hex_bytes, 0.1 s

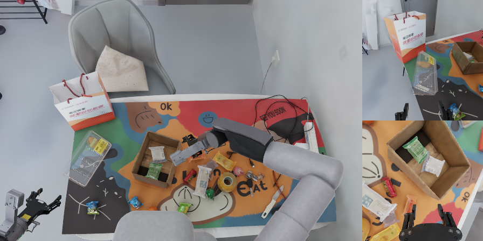R 38 1108 386, -36 92 16, -47 -33 82, 50. L -471 1070 188, 26 60 75, 94 2 -35, 70. Camera 1237, 1 91 42, 100 -1 0

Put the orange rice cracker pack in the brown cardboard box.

6E57A67FF7F87D29F74E4800800800800800800000
